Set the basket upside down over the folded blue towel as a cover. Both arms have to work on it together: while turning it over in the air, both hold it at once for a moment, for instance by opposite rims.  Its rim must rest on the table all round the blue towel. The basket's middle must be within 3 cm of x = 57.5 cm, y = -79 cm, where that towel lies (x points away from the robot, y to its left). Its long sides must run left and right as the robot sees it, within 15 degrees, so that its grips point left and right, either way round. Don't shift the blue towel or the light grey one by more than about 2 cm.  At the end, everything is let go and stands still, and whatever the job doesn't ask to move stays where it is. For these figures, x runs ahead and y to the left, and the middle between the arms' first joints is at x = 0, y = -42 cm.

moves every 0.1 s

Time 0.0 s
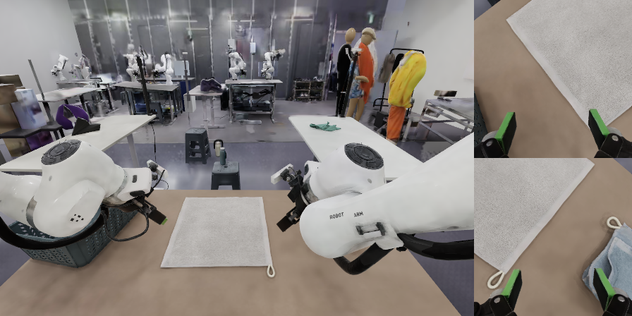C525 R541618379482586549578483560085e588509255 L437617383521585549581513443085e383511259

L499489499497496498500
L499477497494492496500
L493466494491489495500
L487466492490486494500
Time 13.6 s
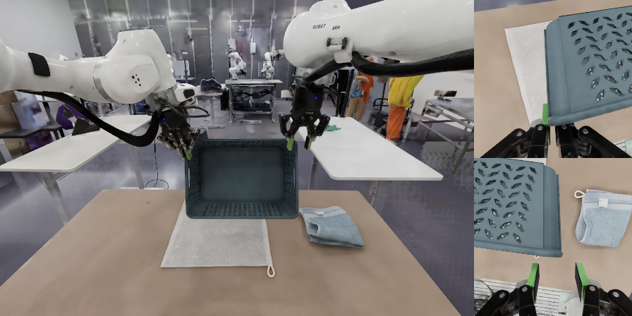C525 R545568395494600505599506511045e582512277 L462575401518596521597486482004e393513281

R499526504501499499485
R498517504501499499485
R499504501500500499460
R500502500500500500467
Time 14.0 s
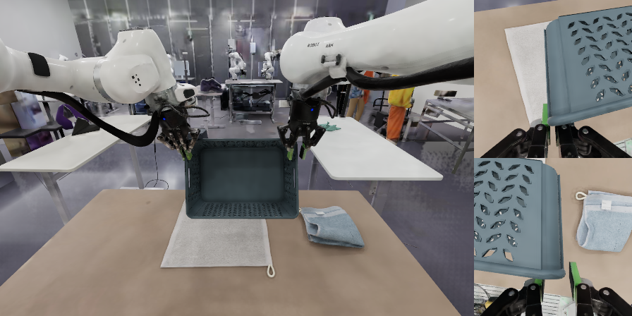C525 R545574397494600505599505512026e582512278 L462575401518596521597486482004e393513281

R500501501500500500470
R500500501501500500478
R500500500501500500488
hold
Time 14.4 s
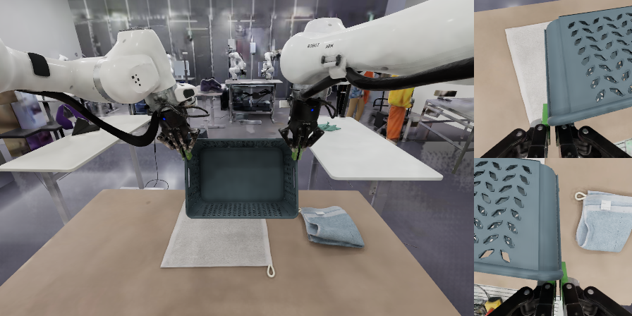C525 R545574397494600505599505511004e582512278 L462575401518596521597486482004e393513281

R508500503503500500500 L509499502502500500496
R517500506506500500500 L518498506505500500496
R528501509508500500497 L529499509508500500496
R532502510509500500497 L532500511509500501496
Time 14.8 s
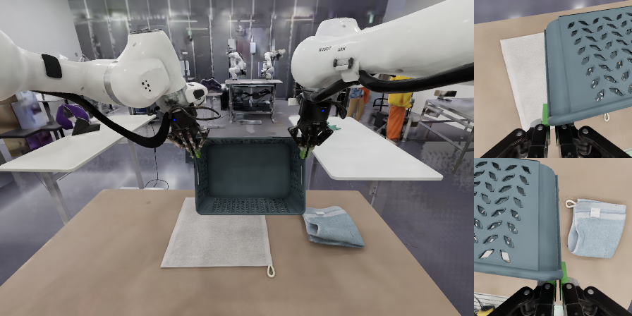C525 R553574400494599513599504512004e584511274 L471574404518594529597487481004e395514282

R524502508507500500497 L525501509507500501496
R524503508507500499497 L524502509506499501496
R526503510508499499497 L527502511507499501496
R531504510509499500497 L532503512508499502496
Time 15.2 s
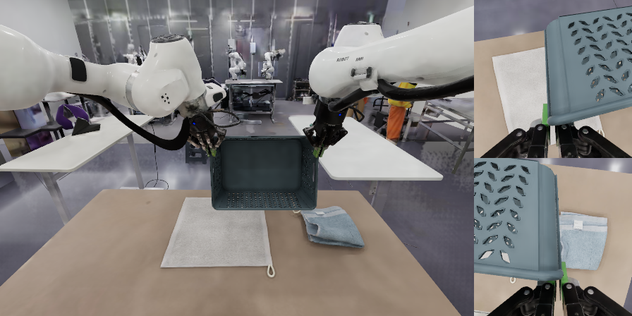C525 R566575404495597523599502512004e586510270 L483575408517590539598490480004e399515286

R530505508508500500497 L531505512507499502496
R528504509508500500497 L528505512507499502496
R528504510508499500497 L528505512507499502496
R529505509508499500497 L530506511508499502496
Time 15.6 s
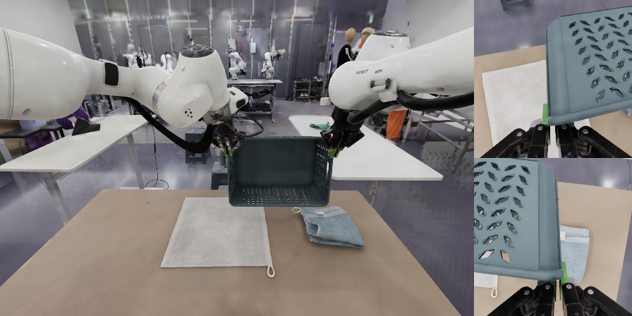C525 R579577408495594533599501512004e588510267 L496577412515586548598494481004e406519292

R529506509508499500497 L529506512508498502496
R527506508508500500497 L528507512507498502496
R527507509508500501497 L528507512507499502496
R528507509509499501497 L529507512508499501496
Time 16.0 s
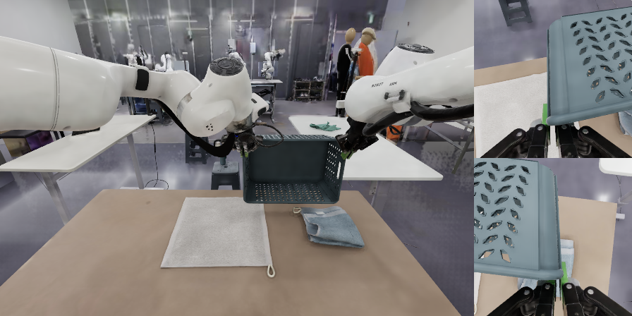C525 R592580413495590543599500512004e590510266 L509579417513581557598497482004e413524297

R528507509508499500497 L529508511508499501496
R528508508508500500497 L529509511508499501496
R527509509509500500497 L528508512509499501496
R527509508509499500497 L528509510509499501496
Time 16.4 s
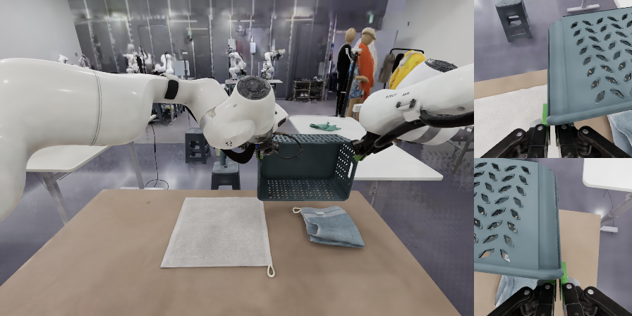C525 R605584416495585553599498511004e591510267 L522583420512574566598500482004e422531301

R527511507509499500497 L528511509509499501496
R528511507510499500497 L528510509510500501496
R526512507510500500497 L527511509510500500496
R521511504509500500497 L522511506509500500496
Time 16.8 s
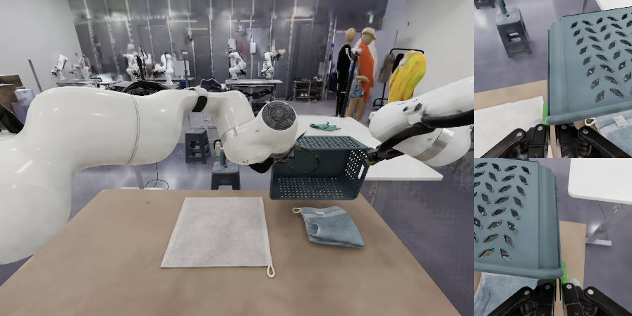C525 R617589418496577564599497511004e593510269 L534588422512565575598502482004e430538303

R515509503508499500497 L516508505508499501496
R512507501507499500497 L513506503507499501496
R510506501506499500497 L510505503506500500496
R506504501505500500497 L507504503504500500496
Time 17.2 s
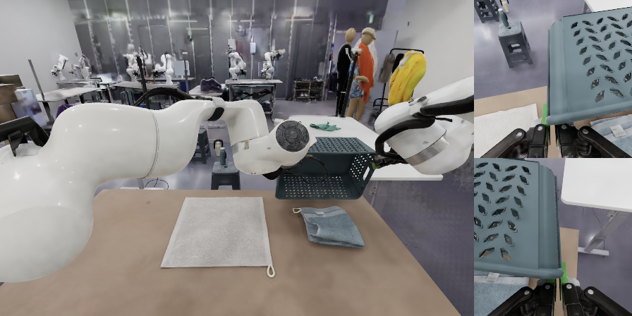C525 R623593419495571570599496511004e593510272 L540591423512558581598503483004e435543303

R502502501 L503502503
R502502500502500499497 L503502501503500501496
R503503499503499500497 L504503500504500501496
R504504499504499500497 L505505499504500500496
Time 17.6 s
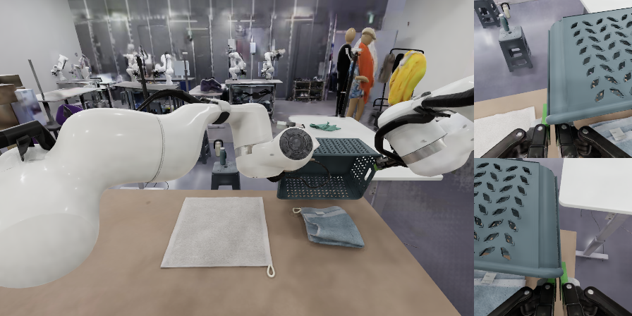C525 R625594419495569573599495511004e593511273 L542592423512555583598504483004e437544303

R504504500504500500497 L505505500504500500496
R503503500504500499497 L504503501504500500496
R502502500 L502502501
hold
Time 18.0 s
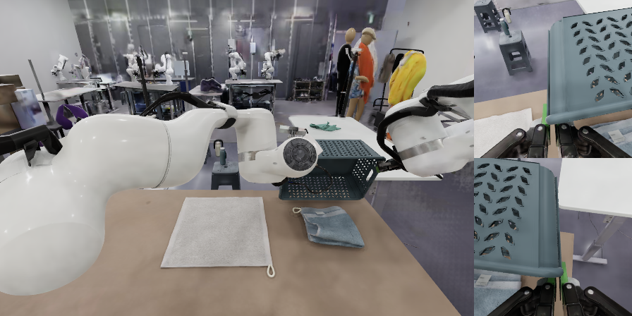C525 R627595418495566575599494511004e593511274 L543594422512552584599504483004e438546303

R498499501 L499499502
hold
hold
hold
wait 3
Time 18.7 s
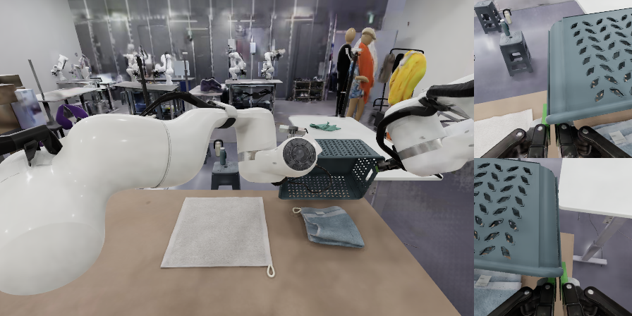C525 R626595419496566575599494511004e593511274 L543594423512552585599505483004e438546302

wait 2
R499508495501500501497 L500508496501501500496
R499516490502501501497 L500516492502501501496
R499518489 L500518490
R498513493502500500497 L499513492502500500496
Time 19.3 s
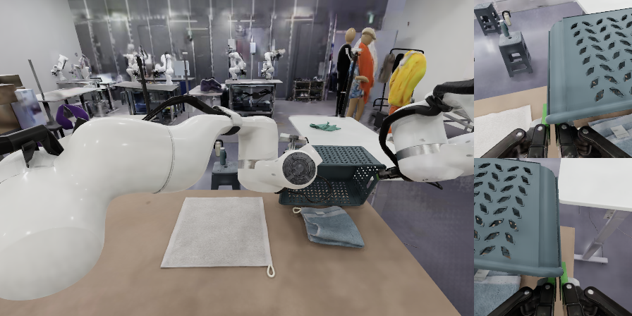C525 R626601415496564576599495510004e593511274 L543599420512550586598506482004e439545301

R498507497 L498507496
R498506497 L499506496
R499503499501500500526 L499502498
R499502500501500500526 L499501498
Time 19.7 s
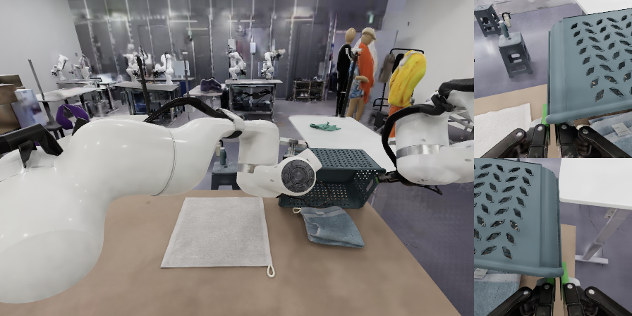C525 R626604414496563577599495510010e593511274 L543602419513549586598506482004e439545301

R499500497501500500525
R504498492500501500515
R506495480500501500506 L498501499501500500496
R507493470 L498502498
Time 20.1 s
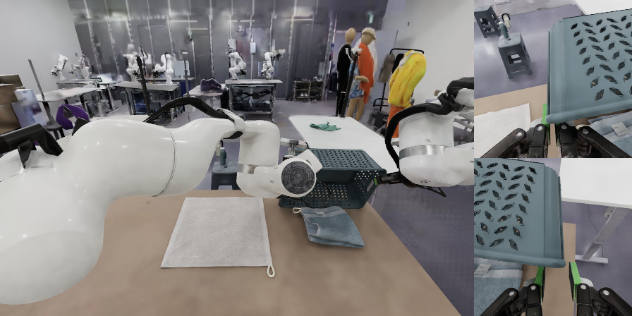C525 R626602409496563578599495509030e594510270 L543602419513548586598506482004e440545300

R512494467 L498503495504499500496
R516495469 L498504492505499500496
R522497477 L498507485509499500496
R524497482 L497508481512499500496
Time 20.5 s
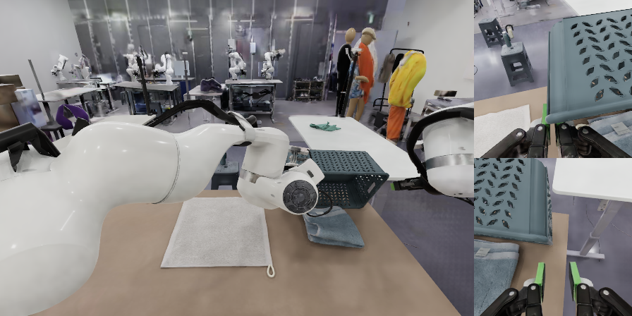C525 R633600398496563578599494509030e598510258 L544603415513539591598507482004e441544296

R527495487500500500513 L497512476515499500496
R525494489500500500513 L496514474517500500496
R522492490500500500527 L496513478515500500496
R521491491500500500517 L496512483513499499496
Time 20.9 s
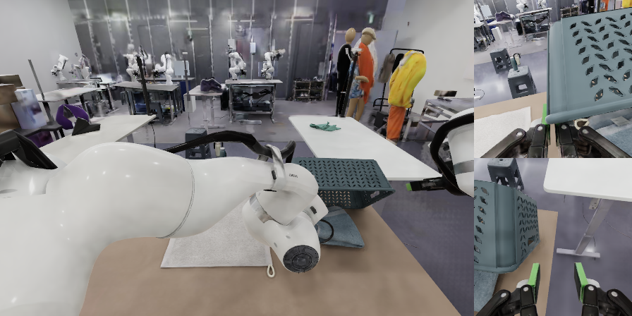C525 R643597394497563578599494509047e599510253 L543608404514518597598511484004e445543287

R519490492500500500529 L497507492507499499514
R518489493500500501520 L496504497504500500510
R515489494499500501519 L494505497493500500509
R514488494499500500509 L493508492484499500500
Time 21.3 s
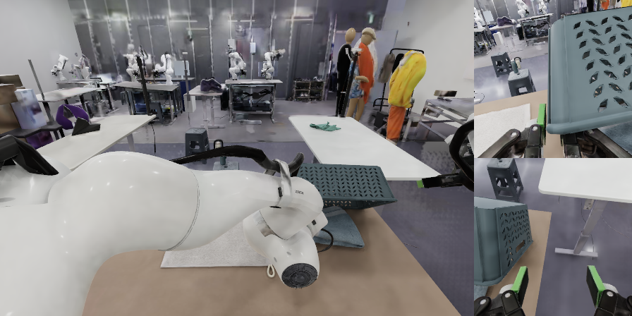C525 R649592391496563578599495509075e599511250 L542612401514520597598510484014e445543285

R511489495500500500512 L495507488479499501500
R510490495 L496506489480499501500
R509492496500500500505 L497509486488499501500
R508492496 L498507485495499501500
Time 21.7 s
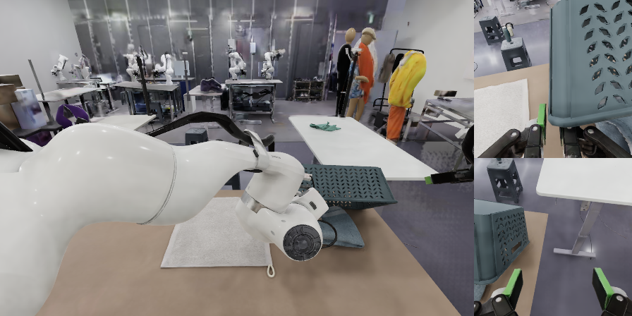C525 R652588390496562578599495510084e598511248 L542614396514541590598507482014e440538287

R506493497 L498510477
R506494496 L496512473501499500500
R504496497 L494518474504499500500
R504497498 L496523477507499500500
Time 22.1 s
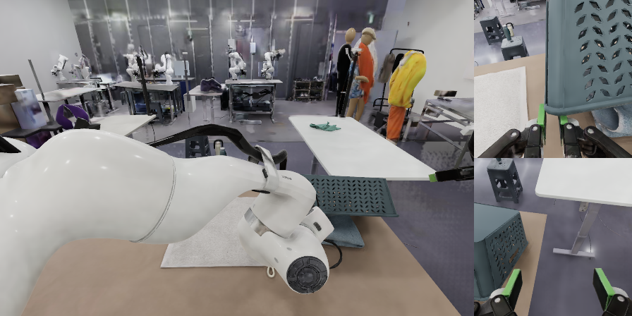C525 R654586389496562578599495510085e598511247 L541620386513538591598507482014e441537282

R503498498 L497529482506499500500
R503499498 L498530485504500500500
R502500499 L498516493
L498516495
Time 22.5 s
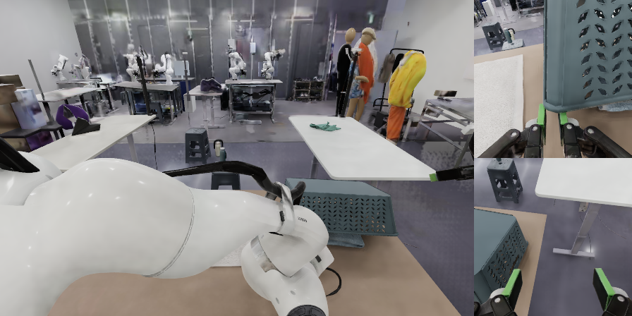C525 R654586389496563578599495510085e598511247 L541631380514534593598508482014e445540280

R502500499 L498524494
R502500499 L498532491
R502500499 L499527493
L500510494498499500500
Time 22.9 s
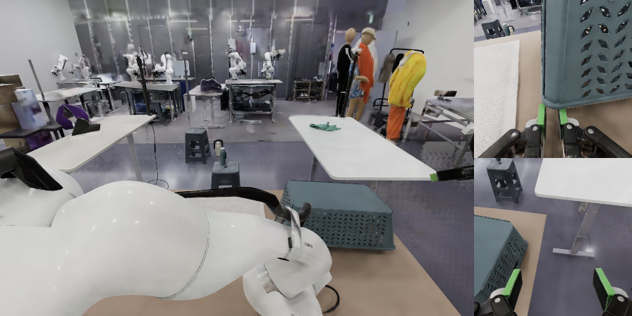C525 R654586389496563578599495510085e598511247 L540642376514535593598508482014e448544279

L499503493495499500500
L497500488492499500500
L495500484492499501500
L494500480495499501500
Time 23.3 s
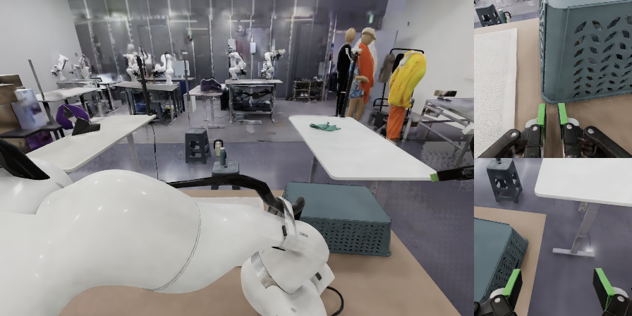C525 R654586389496563578599495510085e598511247 L540642371514543589598506482014e446541279

L494500478
L494489476500499500528
L494479475500499500528
L494469481500499501540
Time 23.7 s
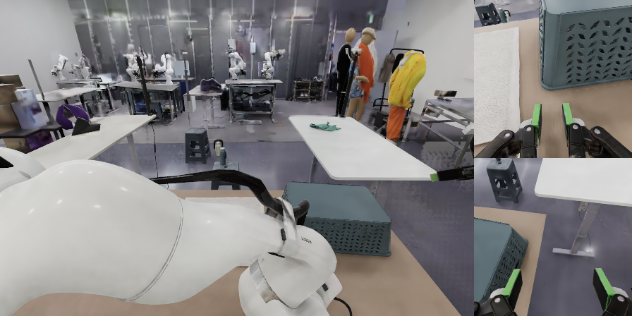C525 R654586389496563578599495510085e598511247 L539636361514543589598506482029e442535275

L493473489500499501540
L495478493500499501540
L495485494500499501540
L496487495499499501534
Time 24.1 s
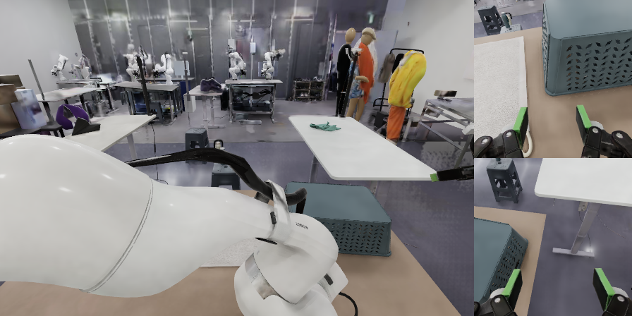C525 R654586389496563578599495510085e598511247 L538627358514543589598506482063e436530274

L497489497499499501526
L497490499500499500517
L497493498500499500509
L497495498
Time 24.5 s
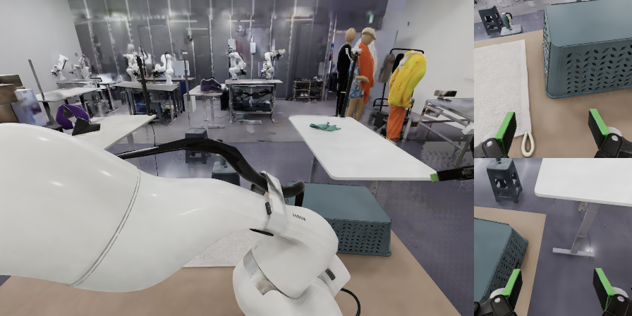C525 R654586389496563578599495510085e598511247 L538623357514543589598506482085e434529273

L497493498
L496493498
L497494498
L497496499
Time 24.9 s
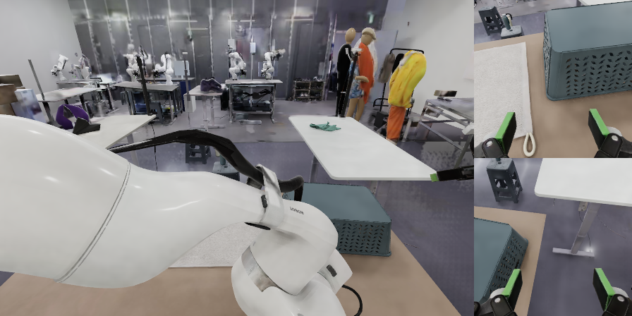C525 R654586389496563578599495509085e598511247 L538620357514543589598506482085e433527273

L497499500
L497501500
L497501499
L497501499
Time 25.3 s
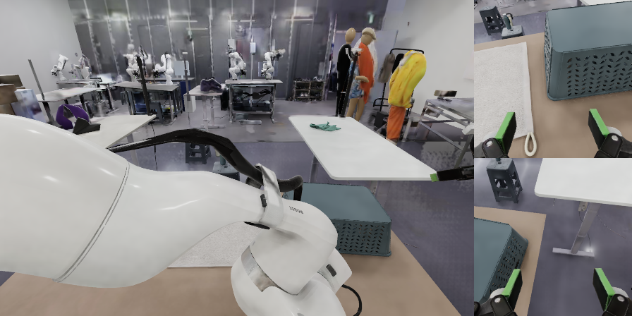C525 R654586389496563578599495510085e598511247 L538620357513544589598506482085e433527273

L499500499
hold
hold
hold
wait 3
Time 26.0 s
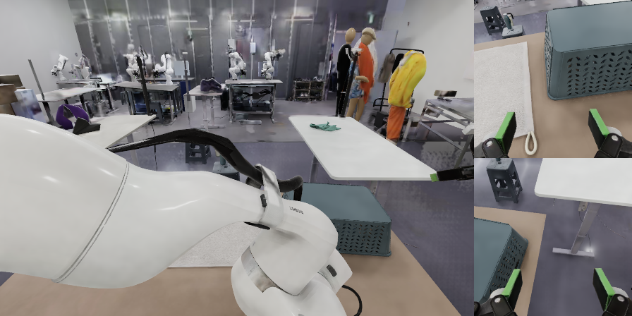C525 R654586389496563578599495509085e598511247 L538620356513544589598506483085e433527273

hold
hold
hold
hold
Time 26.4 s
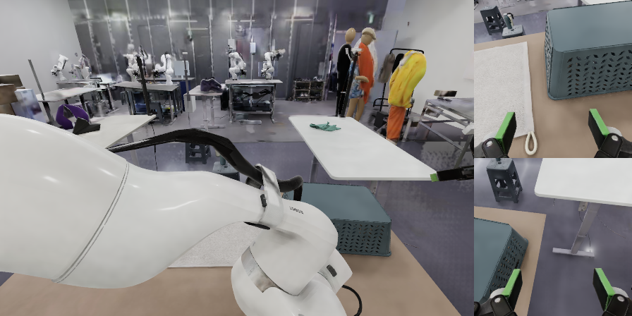C525 R654586389496563578599495509085e598511247 L537620356513544589598506483085e433527273

hold
hold
hold
hold
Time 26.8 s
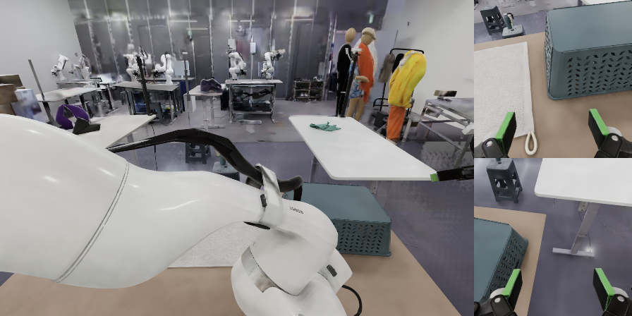C525 R654586389496563578599495509085e598511247 L537620356513544589598506483085e433527273

done
